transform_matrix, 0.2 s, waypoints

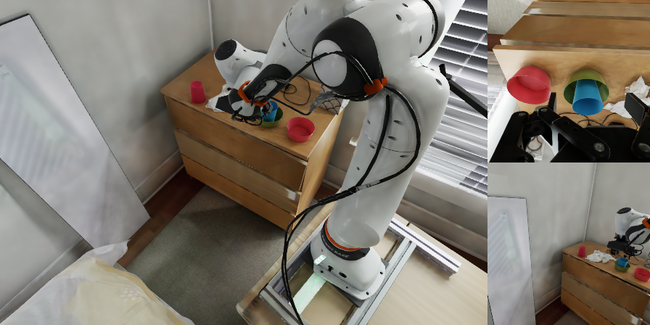R 503 -182 166, 2 -42 -91, 98 19 -7, 88. Camera -41 436 888, 44 -44 -78, -71 -70 0
matrix: -0.205 0.979 0.016 0.503 0.885 0.193 -0.423 -0.182 -0.417 -0.072 -0.906 0.166; gripper: 0.088

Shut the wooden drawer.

matrix: -0.201 0.979 0.012 0.497 0.885 0.188 -0.425 -0.179 -0.419 -0.075 -0.905 0.170; gripper: 0.089
